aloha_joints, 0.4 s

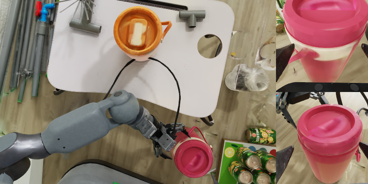R joints -133 58 39 117 14 17 -21, 178 -193 248, 70 53 -48, 60 -80 -2, 101. L joints 45 -61 23 -89 -4 2 63, 247 -113 213, -30 -81 -50, -94 34 1, 101. Camera 438 77 1114, -6 3 -100, 34 -94 -5
[0.786, -1.059, 0.398, -1.561, -0.069, 0.039, 1.099, 0.99, -2.329, 1.005, 0.672, 2.047, 0.242, 0.299, -0.366, 1.00]

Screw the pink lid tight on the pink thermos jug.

[0.785, -1.059, 0.398, -1.561, -0.069, 0.039, 1.100, 1.00, -2.204, 0.749, 0.734, 1.915, 0.360, 0.339, -0.617, 1.00]
